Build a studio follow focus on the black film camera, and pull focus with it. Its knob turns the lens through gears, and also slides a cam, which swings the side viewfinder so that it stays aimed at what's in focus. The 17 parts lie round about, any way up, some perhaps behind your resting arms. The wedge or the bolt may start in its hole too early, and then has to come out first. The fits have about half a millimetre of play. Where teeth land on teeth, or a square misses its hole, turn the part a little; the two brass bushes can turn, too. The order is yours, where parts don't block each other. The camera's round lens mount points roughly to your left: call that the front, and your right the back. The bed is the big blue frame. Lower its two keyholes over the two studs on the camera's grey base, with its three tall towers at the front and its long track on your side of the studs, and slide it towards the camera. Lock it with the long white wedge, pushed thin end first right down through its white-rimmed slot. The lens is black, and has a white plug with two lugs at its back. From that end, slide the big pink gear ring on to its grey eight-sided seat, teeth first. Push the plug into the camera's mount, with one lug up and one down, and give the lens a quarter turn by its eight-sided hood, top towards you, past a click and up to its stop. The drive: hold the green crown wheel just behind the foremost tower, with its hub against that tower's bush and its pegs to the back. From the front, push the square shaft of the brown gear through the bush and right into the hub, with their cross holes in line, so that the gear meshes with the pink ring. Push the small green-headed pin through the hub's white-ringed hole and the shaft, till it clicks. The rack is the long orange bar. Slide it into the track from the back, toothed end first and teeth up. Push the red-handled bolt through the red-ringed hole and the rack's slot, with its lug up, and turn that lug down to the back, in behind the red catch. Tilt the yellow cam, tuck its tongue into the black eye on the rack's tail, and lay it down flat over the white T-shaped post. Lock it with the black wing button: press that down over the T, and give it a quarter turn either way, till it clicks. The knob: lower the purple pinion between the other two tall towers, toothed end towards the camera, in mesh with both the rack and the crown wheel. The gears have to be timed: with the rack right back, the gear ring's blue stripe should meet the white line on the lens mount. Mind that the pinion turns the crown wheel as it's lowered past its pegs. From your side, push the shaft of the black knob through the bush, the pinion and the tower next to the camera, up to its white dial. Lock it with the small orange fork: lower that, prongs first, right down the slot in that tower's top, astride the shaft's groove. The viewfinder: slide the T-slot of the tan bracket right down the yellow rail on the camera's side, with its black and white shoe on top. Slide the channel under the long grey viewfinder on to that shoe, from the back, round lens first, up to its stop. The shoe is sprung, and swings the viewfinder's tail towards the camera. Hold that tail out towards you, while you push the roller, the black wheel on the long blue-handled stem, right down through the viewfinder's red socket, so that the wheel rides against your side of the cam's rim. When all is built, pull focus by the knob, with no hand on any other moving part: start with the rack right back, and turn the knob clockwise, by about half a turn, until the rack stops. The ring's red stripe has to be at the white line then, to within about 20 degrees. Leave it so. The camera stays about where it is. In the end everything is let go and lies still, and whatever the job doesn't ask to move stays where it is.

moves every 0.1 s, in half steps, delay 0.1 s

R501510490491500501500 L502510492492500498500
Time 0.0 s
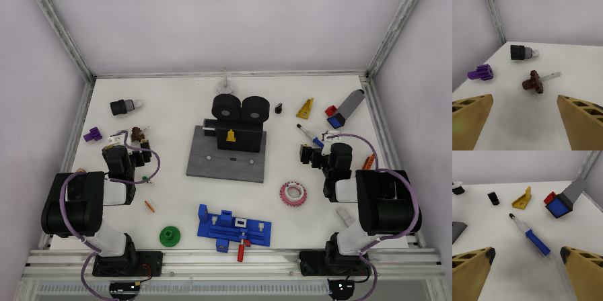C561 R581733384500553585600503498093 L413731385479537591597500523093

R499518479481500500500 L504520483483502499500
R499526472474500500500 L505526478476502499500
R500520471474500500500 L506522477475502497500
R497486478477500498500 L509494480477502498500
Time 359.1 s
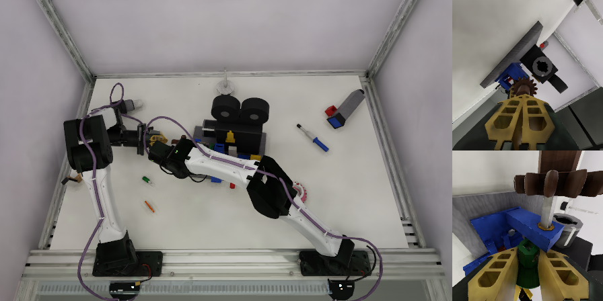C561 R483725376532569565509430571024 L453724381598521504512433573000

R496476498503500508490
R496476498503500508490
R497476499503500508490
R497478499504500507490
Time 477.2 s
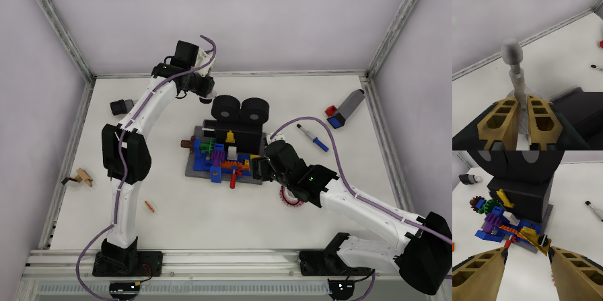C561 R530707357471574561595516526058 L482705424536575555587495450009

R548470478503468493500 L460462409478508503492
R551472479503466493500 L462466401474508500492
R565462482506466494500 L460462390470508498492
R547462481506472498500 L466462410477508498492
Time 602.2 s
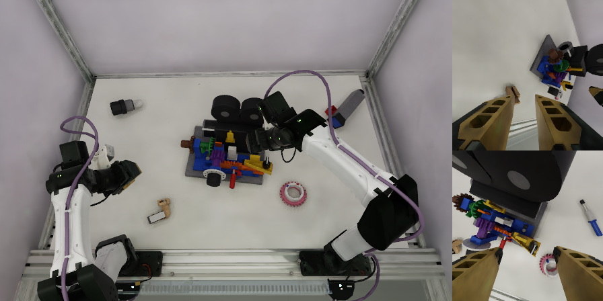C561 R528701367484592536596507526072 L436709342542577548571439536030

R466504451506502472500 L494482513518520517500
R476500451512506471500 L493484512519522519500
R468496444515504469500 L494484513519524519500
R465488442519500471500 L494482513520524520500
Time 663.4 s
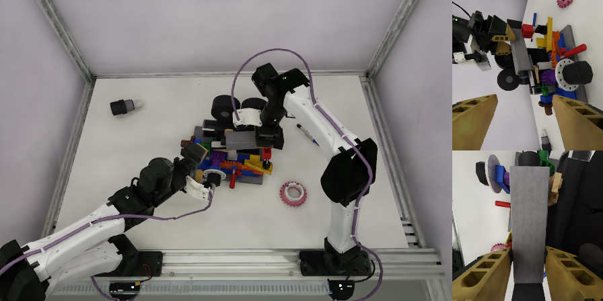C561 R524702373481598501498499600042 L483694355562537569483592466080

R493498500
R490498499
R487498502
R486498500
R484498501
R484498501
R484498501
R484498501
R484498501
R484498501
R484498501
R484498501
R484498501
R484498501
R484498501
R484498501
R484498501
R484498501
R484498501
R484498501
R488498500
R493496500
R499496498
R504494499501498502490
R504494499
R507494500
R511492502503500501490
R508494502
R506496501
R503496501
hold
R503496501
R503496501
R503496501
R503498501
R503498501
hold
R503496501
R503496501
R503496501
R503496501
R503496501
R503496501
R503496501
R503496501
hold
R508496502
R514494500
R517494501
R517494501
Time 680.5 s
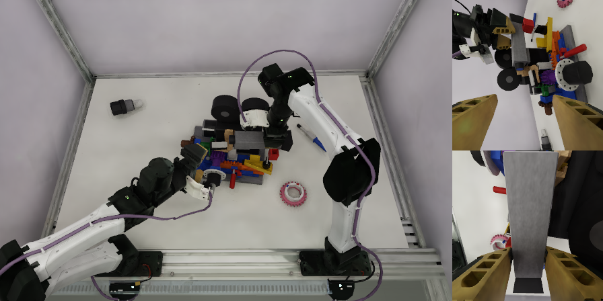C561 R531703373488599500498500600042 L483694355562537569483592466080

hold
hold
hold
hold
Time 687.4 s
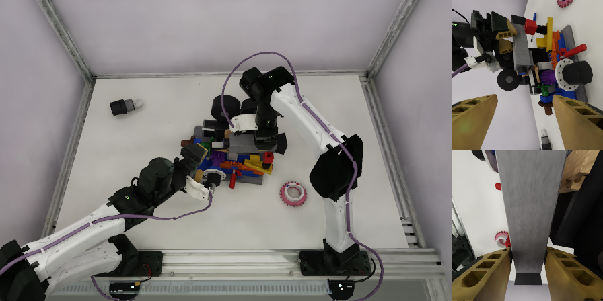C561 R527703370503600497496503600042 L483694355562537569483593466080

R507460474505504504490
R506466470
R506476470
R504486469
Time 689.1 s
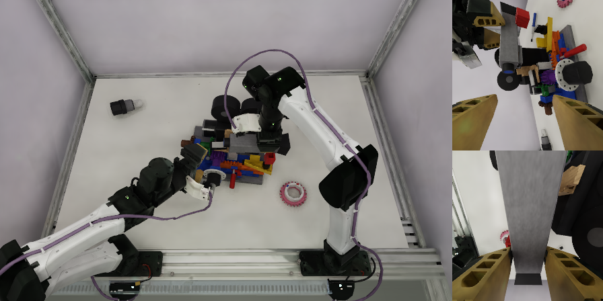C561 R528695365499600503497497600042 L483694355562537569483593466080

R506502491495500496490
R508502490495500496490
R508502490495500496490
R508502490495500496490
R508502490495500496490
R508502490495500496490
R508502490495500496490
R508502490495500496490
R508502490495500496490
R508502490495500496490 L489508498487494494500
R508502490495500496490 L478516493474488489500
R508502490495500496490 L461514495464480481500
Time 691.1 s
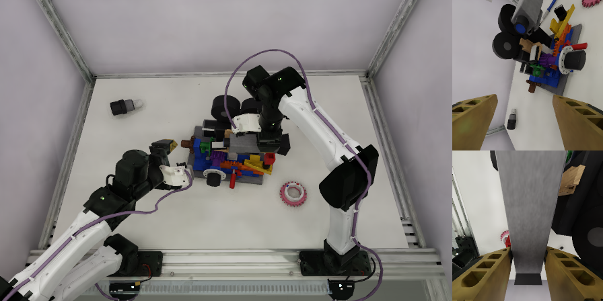C561 R527695365499600502497498600042 L463695357550545574523575438080

R506502491 L452492488455476465500
R508502490 L454492487457478463500
R508502490 L455492486457478463500
R508502490495500496490 L457496485457478463500
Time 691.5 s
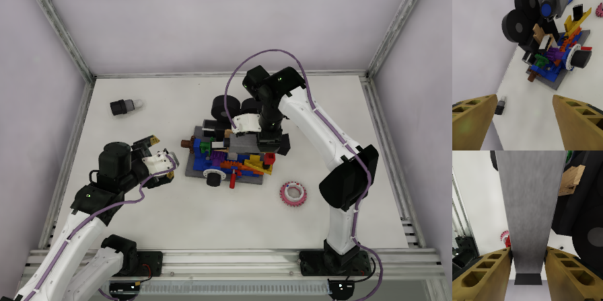C561 R527695365499600502497498600042 L453693357545550574545559433080

R508502490495500496490 L459496484454478463500
R508502490495500496490 L459496484454478463500
R508502490 L458500487454478463500
R508502490495500496490 L461502485455478460500
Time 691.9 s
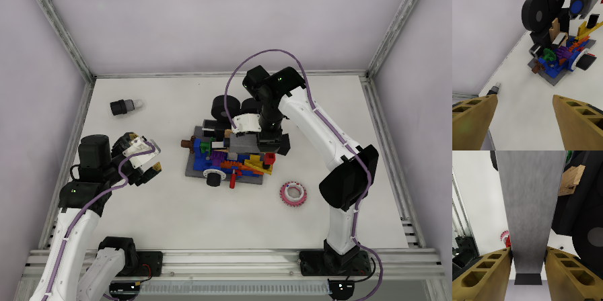C561 R527695365499600502497498600042 L442691357540555573564541435080

R508502490495500496490 L461500485455476460500
R508502490 L461496485457476459500
R506502491 L463494483457476459500
R508502490 L475488483464482464500
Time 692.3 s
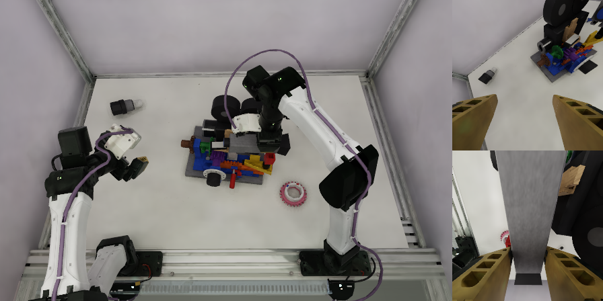C561 R527695365499600502497498600042 L432691358536562570579519442080

R508502490 L489482483472488468500
R508502490 L531472468486506475500
R508502490 L562468455495520482500
R508502490 L581466445500528486500
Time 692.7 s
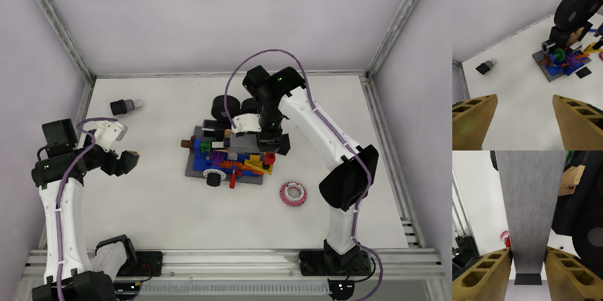C561 R527695365499600502497498600042 L429688357537564567584506446080

R508502490 L590458437506534487495
R508502490 L585454436507532488495
R505502490 L574462438505530490500
R505502490 L561472446502524489500
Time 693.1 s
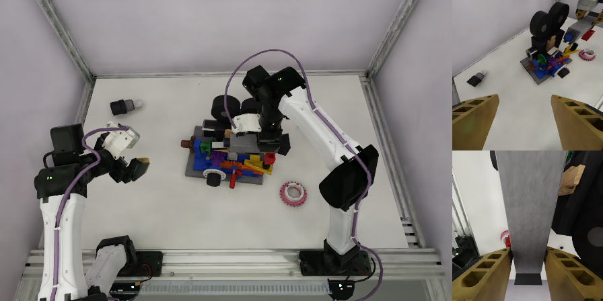C561 R528695365499600502497497600042 L441682350548560564575510434076

R505502490 L548474460505520490500
R505502490 L540472469506518491500
R505502490 L537472476509518492500
R505502490 L530476483506514491500
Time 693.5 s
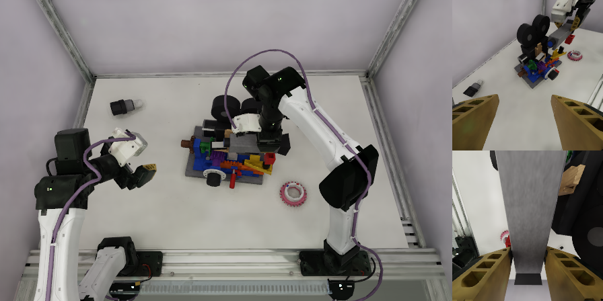C561 R528695365499600503497497600042 L447679346555556562568513428076

R505502490 L525474486509512492500
R505502490 L522472490509512492500
R507502488 L525470491512512492500
R507502488 L525468491512514492500
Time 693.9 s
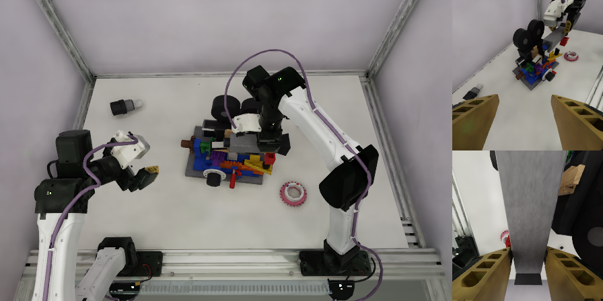C561 R528695365499600503497497600042 L449677344557554562566515426076

R508502490 L525468491512514492500
R508502490 L523468492512512492500
R505502490 L522472493512512492500
R508502490 L517474494510510493500
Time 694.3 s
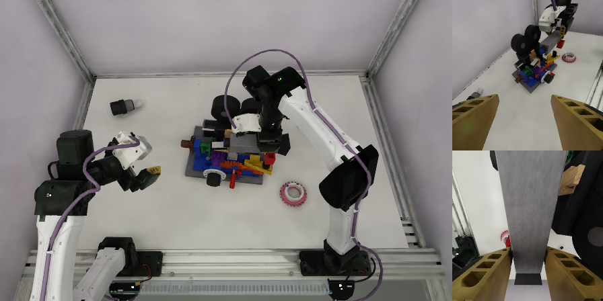C561 R528695365499600503497497600042 L452675344560551561563518424076

R508502490 L514478496506506494500
R508502490 L514484496503506493500
R506502491 L511484495503506493500
R508502490 L508484497503504493500
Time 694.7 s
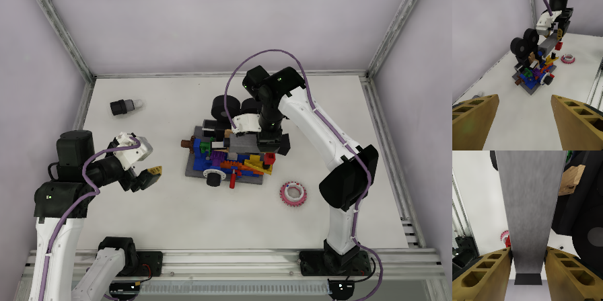C561 R527695365499600503497497600042 L453674344561550562562519424076

R508500490 L508486497503504493500
R506500491 L506488498502504496500
R508500490 L503492498
R508500490 L502496499
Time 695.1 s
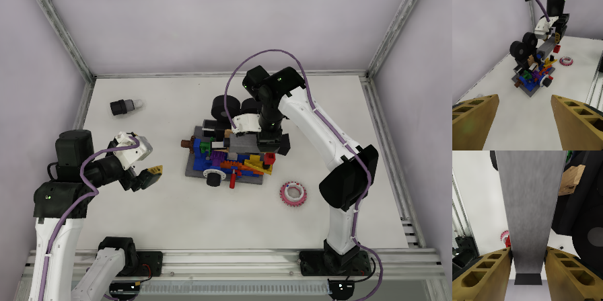C561 R527695365499600502497498600042 L454672343563548561561519423076

R507500488
R507500488
R507500488 L499504498
R508500490 L499504498
R507500488 L500504500
R507500488 L500504500
R507500488 L500504500
R507500488 L497504499
R508500490 L497504499
R507500488 L509496506507504500500
R507500488 L520488513513508498500
R508500490 L527480520521512499500
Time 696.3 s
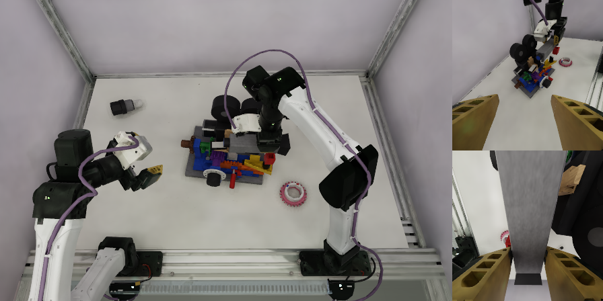C561 R527695365499600502497498600042 L455671343564546561559520422076

R508500490 L529480526523514499500
R507500488 L541476533531516496500
R507500488 L553470537537522495500
R508500490 L565464534542526492500
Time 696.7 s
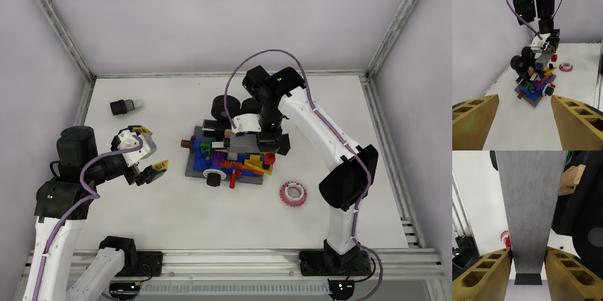C561 R527695365499600502497498600042 L460665346571537560552530420076

R507500488 L568456535546526489500
R507500488 L571458525545526488500
R508500490 L572458515543526486500
R507500488 L559478507530522490500
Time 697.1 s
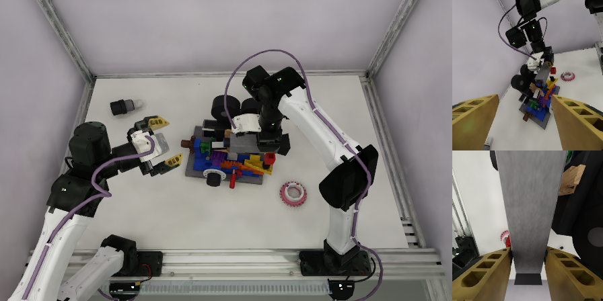C561 R527695365499600502497498600042 L472659349581521554542544420076

R508500490 L547494503517518494500
R508500490 L528504506509510496500
R507500488 L516512506503504498500
R487492492499492510490 L509514506
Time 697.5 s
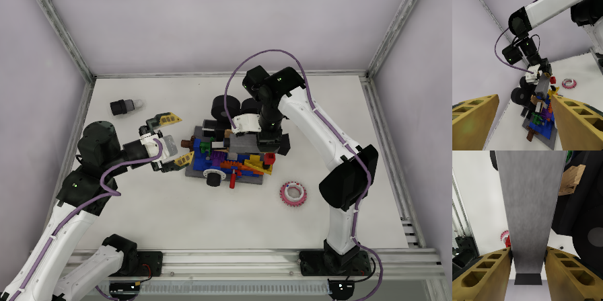C561 R527695365499600502497498600042 L479656349587513548536550421076

R467482493503484522490 L507516507
R450468492508476535490 L505516508
R434452490513470546490 L505518508
R425436494522468555490 L504514507
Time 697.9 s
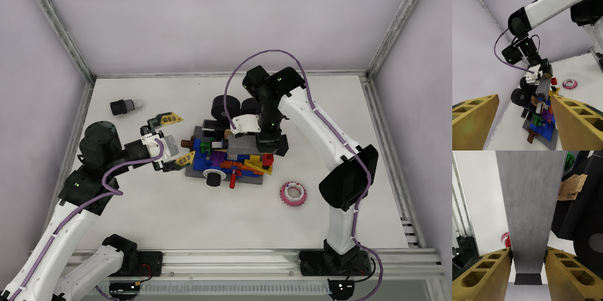C561 R526695363495600500493500600042 L479656349587513548536550421076

R413420502530466564490 L503508505
R405412512539466570490 L501502504
R395410523544466574490 L499502503
R388408533547466579490
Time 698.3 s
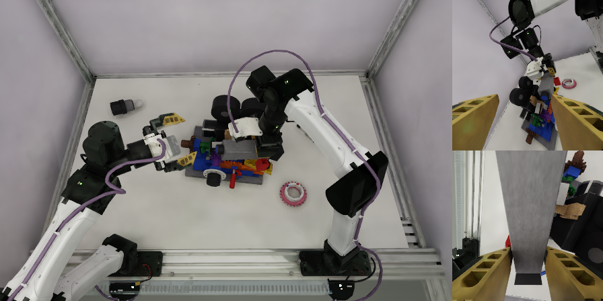C561 R521690357479598496481500598042 L480658350587513547536550421076

R383402540551464582490
R383396540552464583490
R385390539554464584490
R402400540549472571490
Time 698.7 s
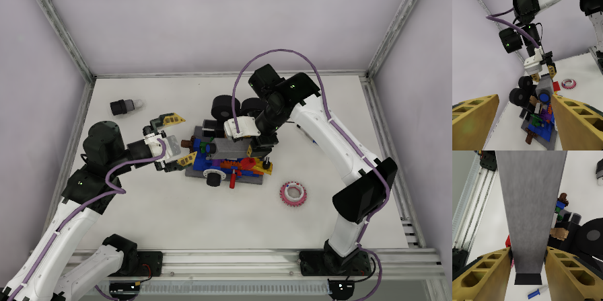C561 R512684356458591498471489595042 L480658350587513547536549421076

R407396537549474568490
R411396536549474568490
R414394532549474568490
R425400532546480560490
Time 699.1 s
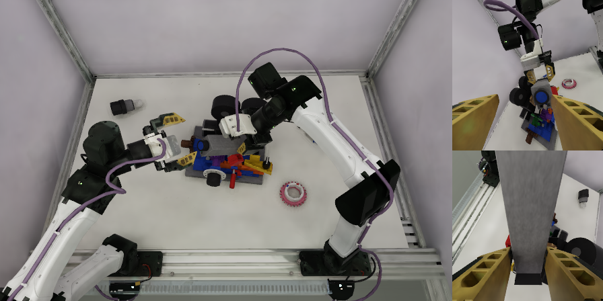C561 R505680356444583498466479592042 L480658350587513548536549421076

R430400529547480558490
R434402526545482554490
R435402525545482554490
R438400526545482554490
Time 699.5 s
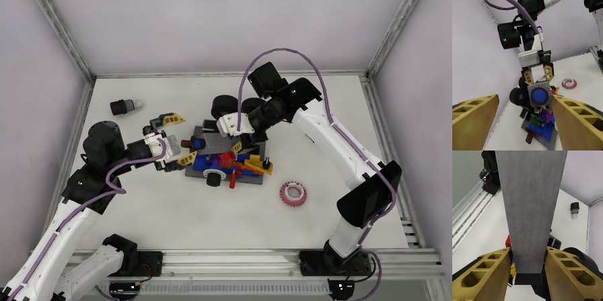C561 R501678356436577498464473589042 L480658350587513548536549421076

R440402525544482553490
R444402524545484552490
R447408520543484548490
R450414518541484545490
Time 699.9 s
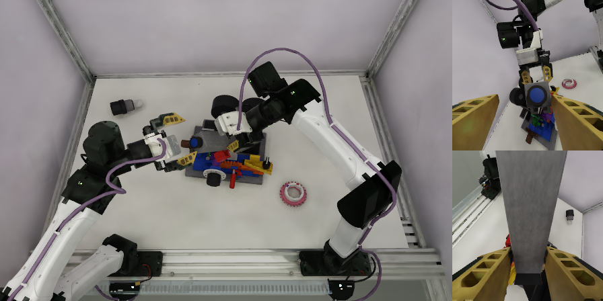C561 R498676356431573497464469588042 L480658350587513548536549421076

R453414519540486543490
R458416520540488543490
R459416522539488542490
R459414522541490540490
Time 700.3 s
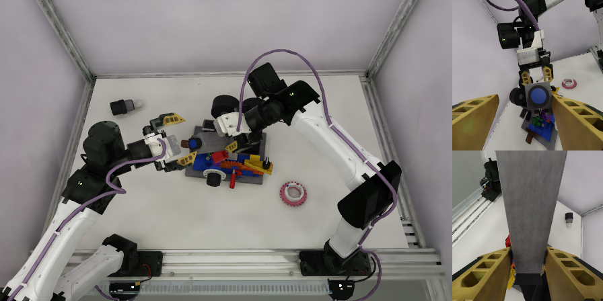C561 R497676355430571496463468587042 L480658350587513548536549421076

R460412523541490540490
R460414523541490540490
R463416524538490537490
R461422525536492536490 L501506504
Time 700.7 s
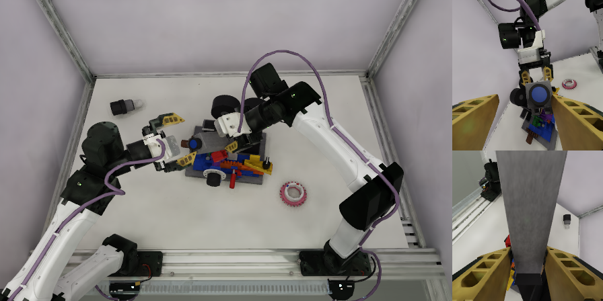C561 R497675355428569498463464586042 L480657350587512548536550421076

R461430525532492534490 L502510506
R463436524528492532490 L501512504
R465440523524494530490 L501514504
R466444522522494526490 L501516504495500503500
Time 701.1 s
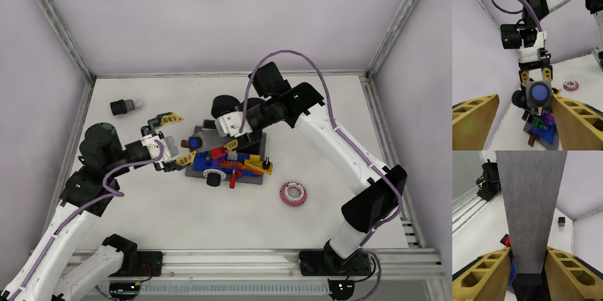C561 R496672356426567500463459583042 L480655349587510548537551422075

R468446521520494527490 L501516504495500503500
R469448518519494526490 L501518504493500504500
R472452516518496524490 L501522504492500505500
R474454515516496521490 L501526504490500507500
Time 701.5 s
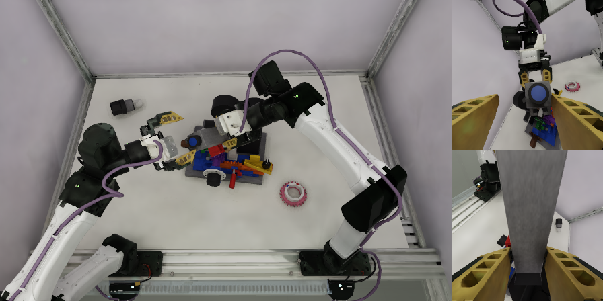C561 R495671357424565502463456582042 L480653349587508548537553424075

R477460512515496519490 L501528504490500507500
R480464510513498516490 L500532507488498508500
R488476510511500510490 L499530510490498507500
R505512533509512492490 L498510504
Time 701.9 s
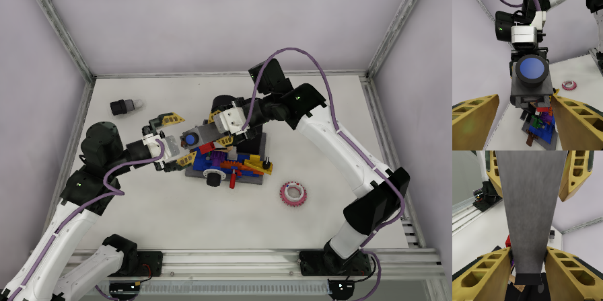C561 R491662353415553497464447577042 L480657350587513547536549420075

R511544550504518481490 L496490498506500498500
R513556549500520478490 L498478494511500498500
R511556546500520478490 L498478494509502496500
R511554543500518478490 L498480494509500496500
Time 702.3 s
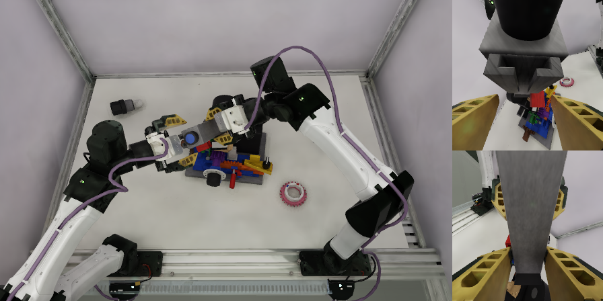C561 R490658353413550497465444575042 L480660350587517547535547419075

R512548537501516480490 L498482497508500497500
R513536527501514483490 L501484497506502498500
R510522515501510487490 L501488502
R507512507502506492490 L501490502
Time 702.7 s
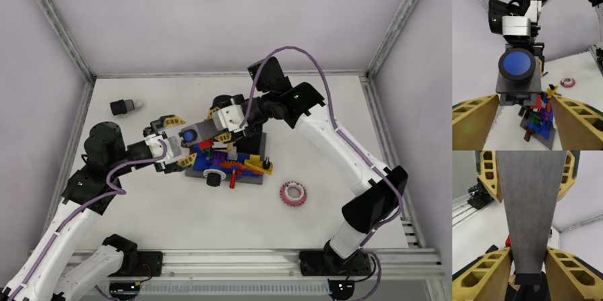C561 R491664357417555501466447577042 L480659350587515548535549420075

R505506504502504496490 L501490502
L503490501
L503492501
L501494502
